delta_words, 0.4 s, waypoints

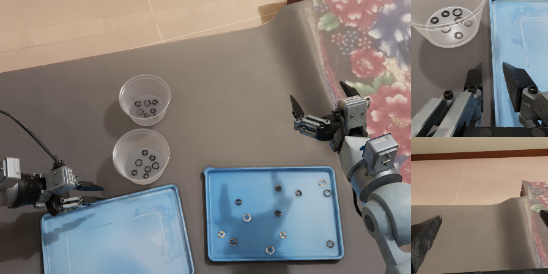R 211 814 493, -29 26 92, 95 0 30, 101. L -220 986 340, 72 67 18, 24 0 -97, 21. Camera 1034, 0 90 43, 100 0 0

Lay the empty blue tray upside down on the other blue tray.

R tipaway 0 L right 13 down 32 near 1 tipaway 0 close 1
